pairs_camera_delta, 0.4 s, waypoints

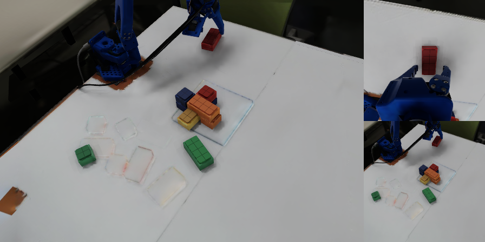R 64 -235 781, 13 59 80, 90 26 -34, 48. Camera 536, -11 -59 -80

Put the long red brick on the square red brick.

position x=+2 y=-2 z=+4 rotation rx=+0.7 ry=+1.3 rz=-1.1 grip=+1
